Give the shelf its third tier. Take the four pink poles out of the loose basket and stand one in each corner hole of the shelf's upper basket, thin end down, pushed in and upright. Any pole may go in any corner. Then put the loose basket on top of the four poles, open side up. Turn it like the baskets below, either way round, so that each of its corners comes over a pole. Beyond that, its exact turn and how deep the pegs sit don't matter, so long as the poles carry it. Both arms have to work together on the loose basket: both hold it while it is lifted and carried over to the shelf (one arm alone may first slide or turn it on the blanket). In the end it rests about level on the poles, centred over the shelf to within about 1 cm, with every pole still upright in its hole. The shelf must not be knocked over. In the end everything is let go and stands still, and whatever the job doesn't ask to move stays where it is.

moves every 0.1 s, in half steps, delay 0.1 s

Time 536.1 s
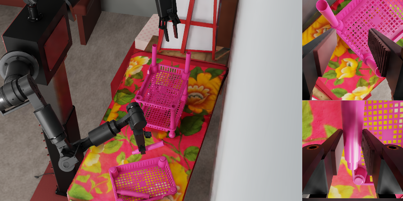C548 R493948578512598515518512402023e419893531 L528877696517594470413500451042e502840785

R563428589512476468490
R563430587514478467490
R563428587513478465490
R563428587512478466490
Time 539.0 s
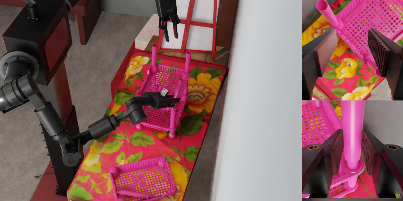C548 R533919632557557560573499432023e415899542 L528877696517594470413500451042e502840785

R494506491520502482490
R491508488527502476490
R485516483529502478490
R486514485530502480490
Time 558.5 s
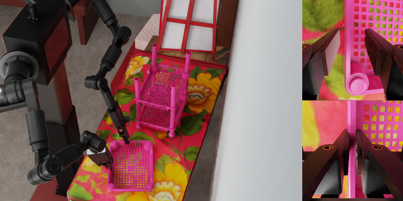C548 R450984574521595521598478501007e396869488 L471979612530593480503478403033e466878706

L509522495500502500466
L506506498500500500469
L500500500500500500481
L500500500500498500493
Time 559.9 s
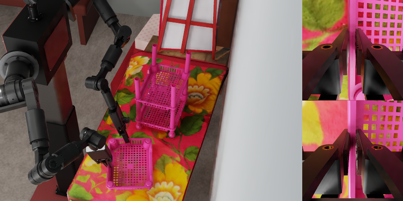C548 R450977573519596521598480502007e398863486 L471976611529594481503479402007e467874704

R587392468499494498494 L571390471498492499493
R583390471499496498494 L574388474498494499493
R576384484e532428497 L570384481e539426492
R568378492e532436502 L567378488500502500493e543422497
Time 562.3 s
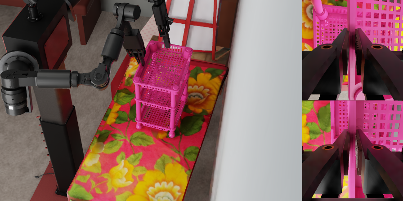C548 R491878654526596513594479472007e450826572 L523876684522593472473478406007e505839772

R502524601500502500494e468502598 L506526600e469534593
R499544565 L503546565e471540568
R500530529 L500534531
R501510510 L499514511
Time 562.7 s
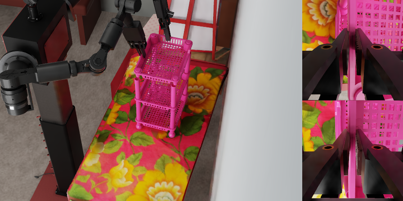C548 R492884672525596512593479471007e445825590 L523882702522594472472478406007e499844790

hold
hold
R502508499497504497494 L501510498498504499493
R502516499493506496494 L505520495493508498493
R501516502495504497494 L501522498493504498493
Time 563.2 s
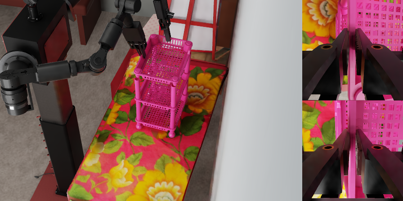C548 R492886673527596511593478470007e445826591 L524884702522593470471477407007e498846792

R501514502 L501520502
R500514500 L500516500
R502514499 L498514501
R500508500 L498508501
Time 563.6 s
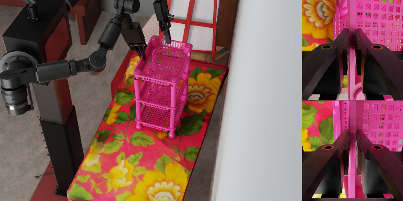C548 R492888673528596509592476469007e444827593 L524887701523592468470475408007e496848796

L500504500
hold
hold
R501500502500500500524 L498502501500502500524
R501500502500500500524 L498502501500502500523
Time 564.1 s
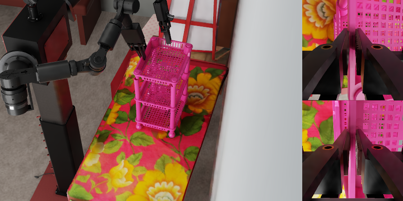C548 R492889673528596509592476469008e444827592 L524887702523592468470475408007e496848796

R500500500500500500521 L500502500501500502521
R499500498498500501506 L500500500500500500505
hold
hold
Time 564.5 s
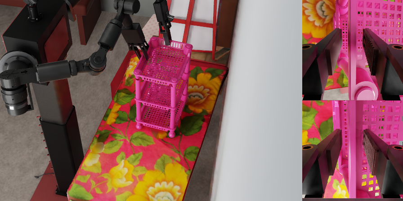C548 R492889673528596509592476468029e444827592 L524888701522592468470475408028e496849796

hold
R493476498 L496476507
R486452495 L490452517
R480434495 L488434526
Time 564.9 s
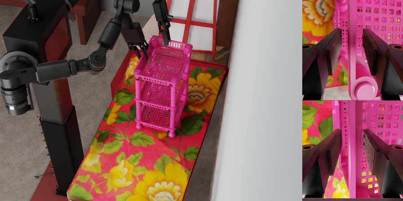C548 R491887672528596508592476468029e444825593 L522886702521592468469475408028e496848796

R476426496 L488426532
R470426498 L492430539
R465432499 L495434543e503478503
R478460502 L499462527e504490499
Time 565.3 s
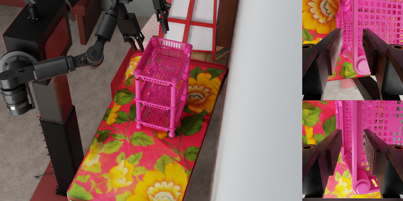C548 R486873672528596508592476468029e443818594 L520873709521592468469475408028e497842797

R494486502 L500488506
hold
hold
hold
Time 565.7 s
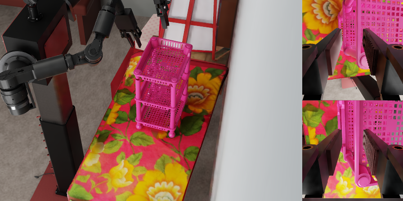C548 R484868673528595509592476469029e442816594 L520869711522592467469475408028e497841797

hold
hold
hold
hold
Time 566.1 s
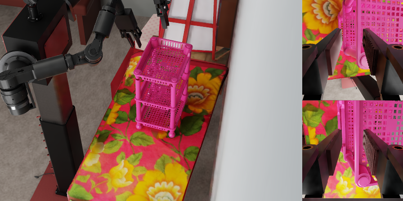C548 R484868673528595509592476469029e442816594 L520869711522592467469475408028e497841797

hold
hold
hold
hold
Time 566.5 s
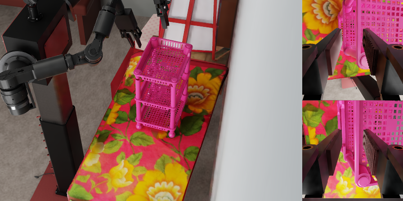C548 R484868673528595509592476469029e442816594 L520869711522592467469475408028e497841797

hold
hold
hold
hold
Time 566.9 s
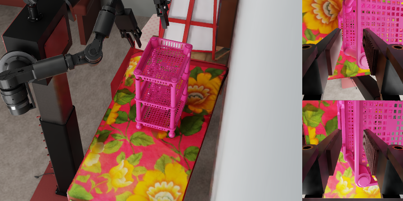C548 R484868673528595509592476469029e442816594 L520869711522592467469475408028e497841797

done
